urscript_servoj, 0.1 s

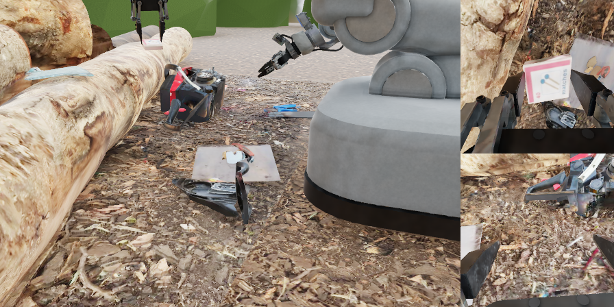R joints -121 49 43 113 33 -2 -6, 304 -345 219, 79 19 -58, 25 -97 2, 101. L joints -53 -70 108 -93 -121 42 -2, 495 39 355, 10 -16 -98, -79 -62 2, 49. Camera -86 1045 444, 31 -89 -34, -94 -33 0
servoj([-2.1048, 0.8523, 0.7508, 1.9735, 0.5716, -0.0263, -0.1075]) # right
rq_move(0) # right
servoj([-0.9229, -1.2241, 1.8902, -1.6286, -2.1048, 0.7310, -0.0271]) # left
rq_move(132) # left

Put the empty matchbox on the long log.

servoj([-0.9246, -1.2933, 1.9878, -1.3903, -1.9483, 0.7439, 0.2592]) # left
rq_move(143) # left
